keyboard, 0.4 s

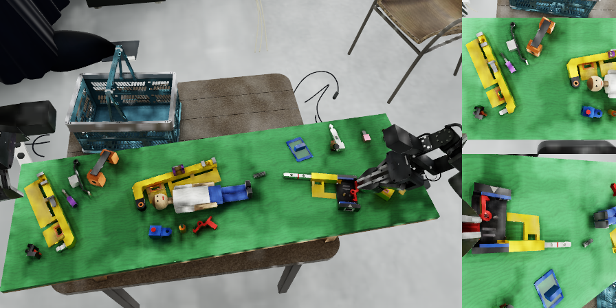R 320 756 411, -63 77 2, 4 1 100, 11. L -381 571 338, 6 99 11, 17 9 -98, 107. Camera 937, 0 84 55, 100 0 0

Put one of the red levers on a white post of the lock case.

R> f8 s1 x11
